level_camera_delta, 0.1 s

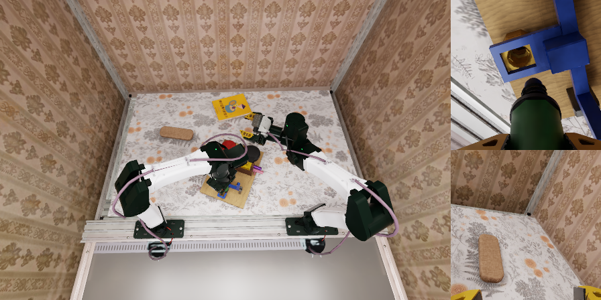R 55 664 477, -90 8 43, 36 -42 83, 47. L -26 827 306, 8 100 -1, 62 -4 79, 26. Camera 958, -2 87 49, 100 3 0

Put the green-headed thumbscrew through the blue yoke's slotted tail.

R500500500500500500501 L490509499500499508474
